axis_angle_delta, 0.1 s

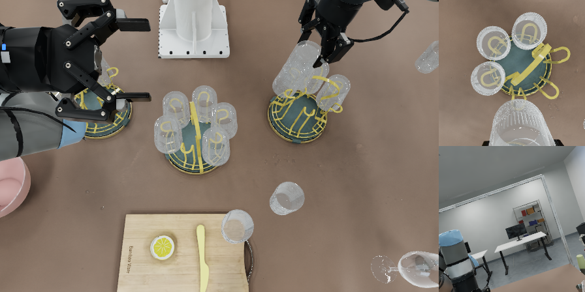R 594 -65 539, 1 100 0, 94 -1 -33, 87. L 390 257 323, 1 -8 -100, 94 33 -2, 68. Camera 834 -16 815, -40 9 -91, 7 100 7

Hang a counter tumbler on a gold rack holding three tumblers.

right position: 0.0 0.0 0.0
left position: -0.1 0.2 -1.8; gripper: 2.7
